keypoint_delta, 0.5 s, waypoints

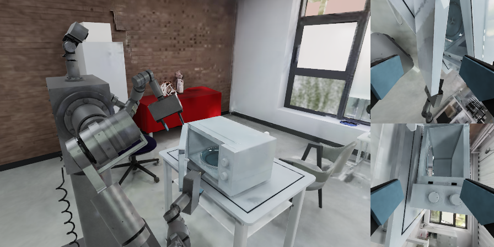R 70 582 822, 42 17 89, 7 -99 15, 82. L -55 388 1036, 42 91 -1, 91 -42 -1, 82. Base. Camera 705, 0 34 94, 100 0 0

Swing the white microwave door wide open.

R500500500499500500500500500 L500500500 B523510496
